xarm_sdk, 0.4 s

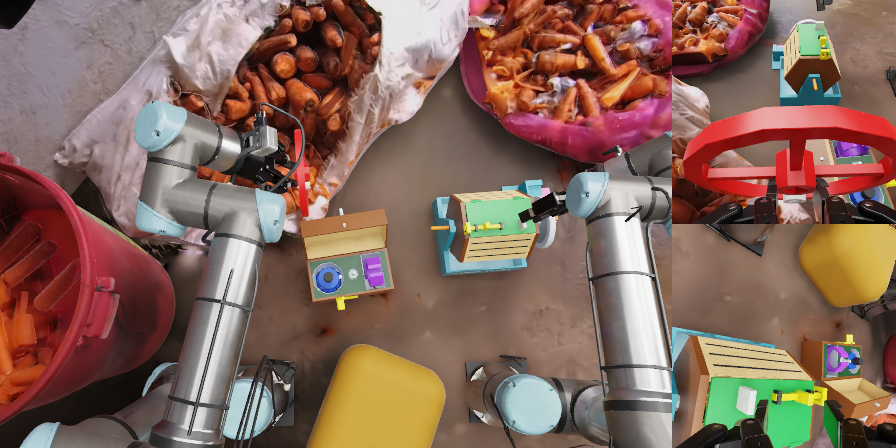R 385 -314 288, -20 60 -77, -15 76 63, 49. L 457 186 366, 3 -58 -81, -100 -6 1, 33. Camera 136 112 1256, 24 -1 -97, -2 -100 1
right.set_servo_cartesian([384.5, -314.3, 288.0, 140.7, -3.2, -165.9])
right.set_gripper_position(476)
left.set_servo_cartesian([456.8, 185.6, 366.0, 179.6, -35.7, -86.1])
left.set_gripper_position(316)

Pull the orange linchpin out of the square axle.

right.set_servo_cartesian([405.3, -420.6, 227.1, 140.0, -38.1, -200.8])
right.set_gripper_position(470)
left.set_servo_cartesian([457.0, 185.7, 366.1, 179.5, -35.7, -86.1])
left.set_gripper_position(0)
